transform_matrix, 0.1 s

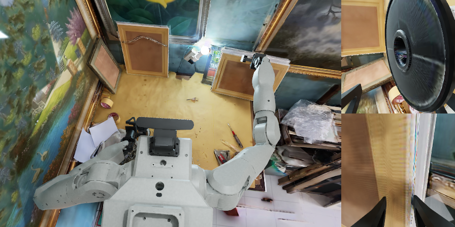R 878 -542 337, 74 -14 -65, 63 -16 76, 35. L 444 244 137, 92 0 -38, -38 -1 -92, 89. Camera -123 -29 1325, 49 3 -87, 7 -100 1
right matrix: 0.212 0.634 0.744 0.878 0.977 -0.157 -0.144 -0.542 0.026 0.757 -0.652 0.337; gripper: 0.035
left matrix: 0.004 -0.382 0.924 0.444 -1.000 -0.007 0.002 0.244 0.006 -0.924 -0.382 0.137; gripper: 0.089

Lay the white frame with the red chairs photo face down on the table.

right matrix: 0.202 0.677 0.707 0.840 0.979 -0.167 -0.119 -0.535 0.037 0.716 -0.697 0.320; gripper: 0.034
